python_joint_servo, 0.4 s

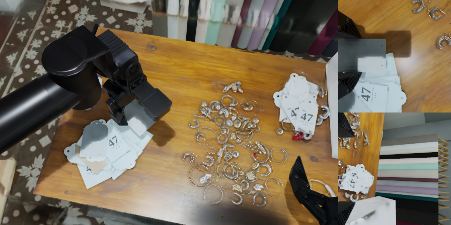R joints 45 -10 -6 -146 -10 21 5, 378 -228 155, 95 13 -27, 14 -99 0, 103. L joints -58 45 -67 -92 -23 4 -87, 466 197 47, -4 -2 -100, -77 63 1, 59. Camera 150 65 786, 41 5 -91, 12 -99 0
right.servo_j([0.778, -0.168, -0.103, -2.551, -0.169, 0.360, 0.080])
right.gripper.move(0.103)
left.servo_j([-1.020, 0.777, -1.168, -1.604, -0.399, 0.062, -1.521])
left.gripper.move(0.059)

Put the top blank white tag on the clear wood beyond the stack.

left.servo_j([-1.083, 0.707, -1.231, -1.538, -0.389, 0.132, -1.506])
left.gripper.move(0.047)
